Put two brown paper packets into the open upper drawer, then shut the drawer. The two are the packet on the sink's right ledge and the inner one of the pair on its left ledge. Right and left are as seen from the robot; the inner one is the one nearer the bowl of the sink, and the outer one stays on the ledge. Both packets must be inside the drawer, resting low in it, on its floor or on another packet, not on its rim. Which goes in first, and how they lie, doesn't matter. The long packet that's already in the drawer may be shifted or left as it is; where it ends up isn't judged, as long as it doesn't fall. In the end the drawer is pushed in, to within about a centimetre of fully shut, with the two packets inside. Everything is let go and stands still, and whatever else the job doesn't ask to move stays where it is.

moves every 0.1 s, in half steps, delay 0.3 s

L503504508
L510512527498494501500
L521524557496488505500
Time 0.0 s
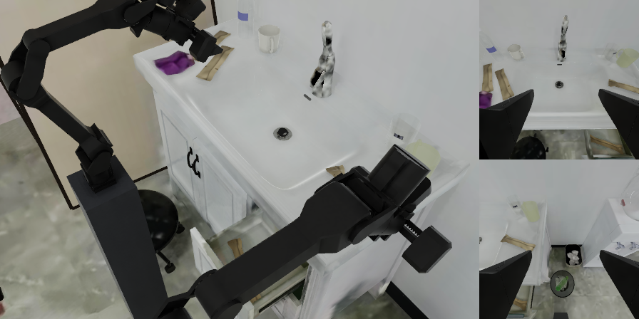C548 R570654352562566542556500417087 L482651480567560544556498418086

L527540586496482508500
L529556610494478509500
L524576630491474509500
L514596647491472509500
L500612655490470510500
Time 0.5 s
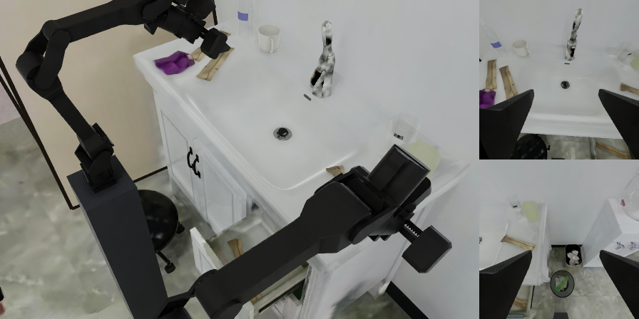C548 R570654352562566542556500417087 L487658493560564548563498423086

L485628655490468510500
L469636650490470510500
L456642637490470510500
L447638619491474509500
L444628597493476507500
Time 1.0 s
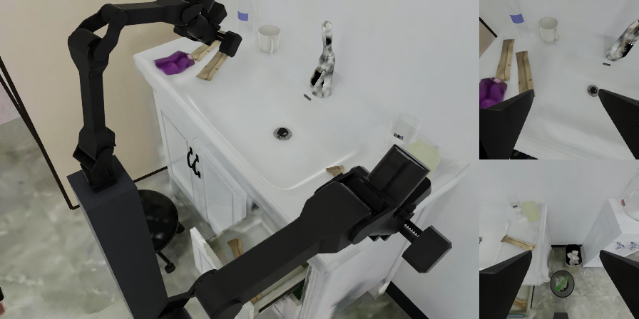C548 R570654352562566542556500417087 L487686529541574554581499441086

L446610576492480506500
L455584554493486505500
L472548533497492502500
L489518513
L500502503
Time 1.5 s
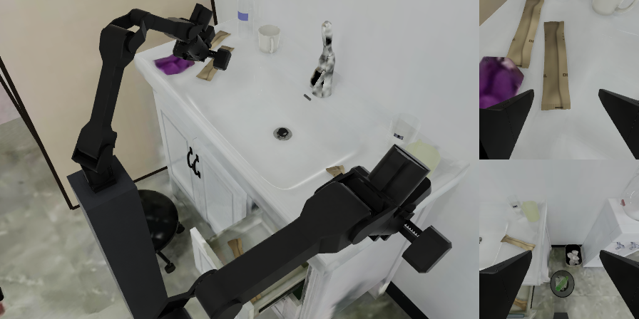C548 R570654352562566542556500417087 L473719553523581554591501459086

L501496502
L500496503
L500496503
hold
hold
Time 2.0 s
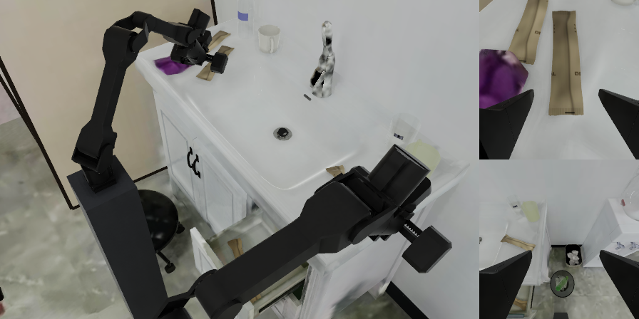C548 R570654352562566542556500417087 L471723555522581554592501461086

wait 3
L504510502500500500494
L507522507500500500494
L506522508500500500488
L502520503500500500488
L500520500502500499494
L502518499
L500516500500500500493
L500506500498500501488
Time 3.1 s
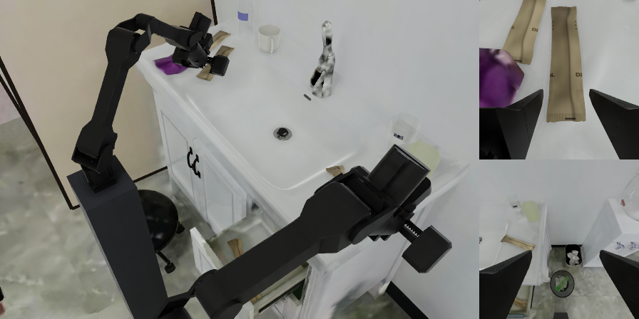C548 R570654352562566542556500417087 L472727557522581554592501461064

L497502500498500501488
L500500500500500500488
L500502500500500500488
L500502500500500500488
L500500500500500500488
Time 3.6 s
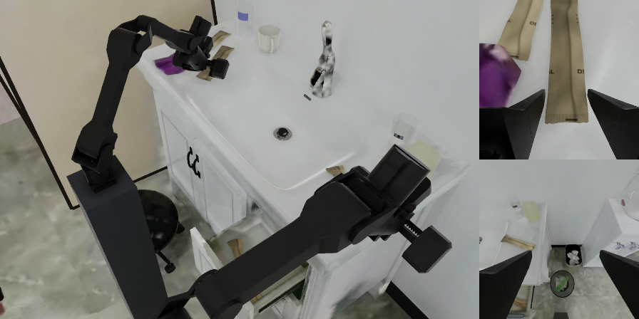C548 R570654352562566542556500417087 L472729556522581554592501461049

L500500500500500500488
L500500500500500500488
L500500500500500500494
L500500500500500500488
L500500500500500500494
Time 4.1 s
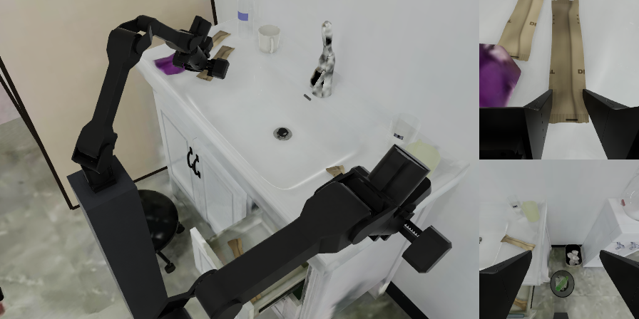C548 R570654352562566542556500417087 L472729556522581554592501461036

L500500500500500500494
L498488494500500500494
L496478491500500500504
L493472490
L493472490
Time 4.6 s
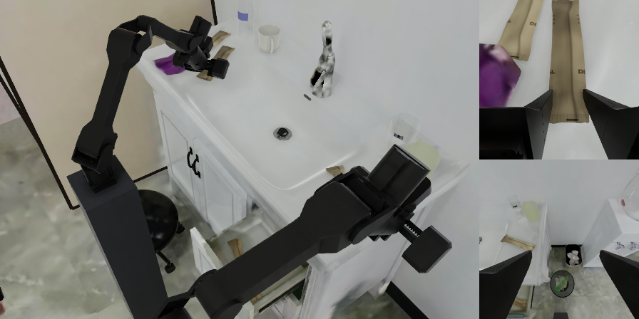C548 R570654352562566542556500417087 L472729556522581554592501461035

L495474489
L495474489
L495476489
L497486495
L500494497
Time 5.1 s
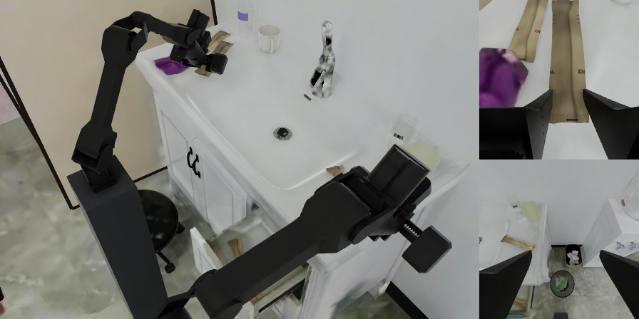C548 R570654352562566542556500417087 L470722554522581554592501461035

hold
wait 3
L507498495
L525496477500506500500
L551494451498512501500
L574492421497520500500
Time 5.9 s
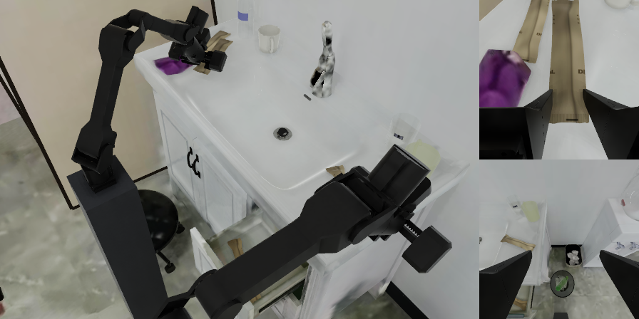C548 R570654352562566542556500417087 L470720553522581554592501461035

L591488393497526500500
L600486365496530501500
L603484341495534503500
L598486317495538503500
L582488299495540503500
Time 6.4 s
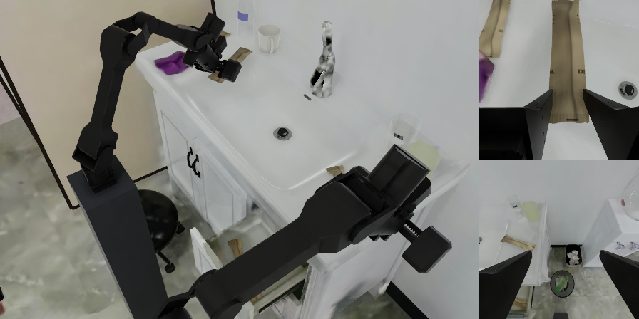C548 R570654352562566542556500417087 L486717535530582549585500448035

L564490283495544503500
L541492275495546503500
L515494270496546505500
L489500274496546505500
L464502287497548507500
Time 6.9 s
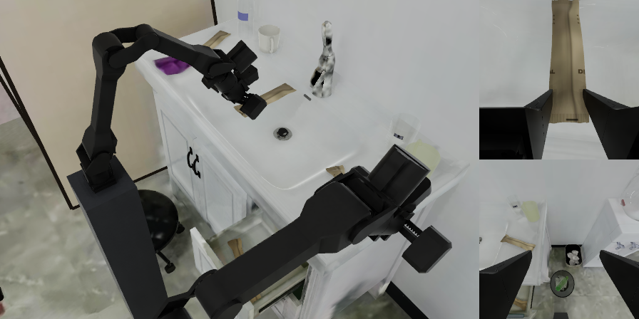C548 R570654352562566542556500417087 L507713487542585533562500421035

L443508300497548507500
L425510323499546506500
L413514343499544506500
L406516365499542506500
L405518388501540504500
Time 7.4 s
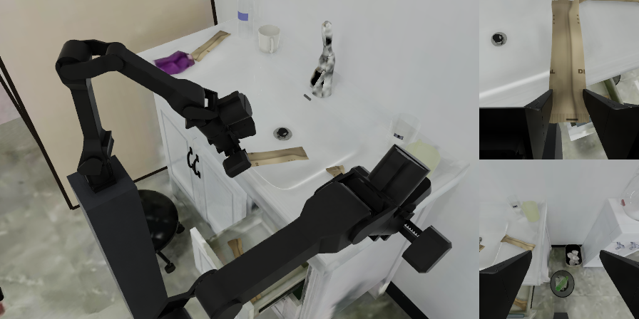C548 R570654352562566542556500417087 L500712434548587512525500403035

L406518410501536504500
L414518431502532503500
L424518449502528503500
L440516464502522503500
L457512477501514502500
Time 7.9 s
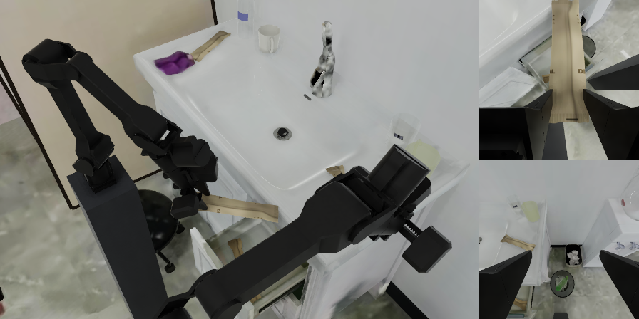C548 R570654352562566542556500417087 L477715405546589496490501401035

L475506486500508500500
L489502495
hold
hold
hold
